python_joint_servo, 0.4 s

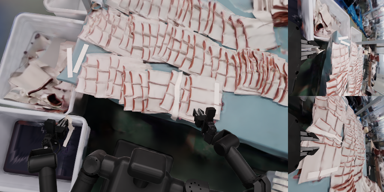R joints -61 -82 72 -131 -105 27 -29, 434 -215 174, 62 36 -70, 36 -92 -15, 22. L joints 76 8 83 -145 63 45 -25, 129 519 201, 72 9 -69, 15 -99 3, 10. Camera 151 39 1454, 21 6 -98, 31 -95 0
right.servo_j([-1.066, -1.436, 1.260, -2.283, -1.827, 0.476, -0.499])
right.gripper.move(0.022)
left.servo_j([1.326, 0.135, 1.441, -2.532, 1.101, 0.777, -0.443])
left.gripper.move(0.010)

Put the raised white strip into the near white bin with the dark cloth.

right.servo_j([-1.008, -1.529, 1.304, -2.205, -1.759, 0.402, -0.360])
right.gripper.move(0.023)
left.servo_j([1.359, 0.077, 1.432, -2.438, 1.053, 0.771, -0.479])
left.gripper.move(0.000)
